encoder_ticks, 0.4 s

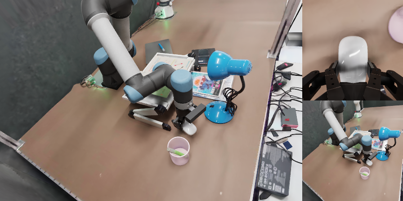R joints -209 -59 99 -130 -90 -7, 604 -188 48, 0 0 -100, -39 -92 0, 51. Camera 796 -599 729, -45 52 -72, 86 47 -20
-335,1375,3176,570,1024,1974,51

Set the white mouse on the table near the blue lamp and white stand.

-335,1377,3181,564,1024,1973,11
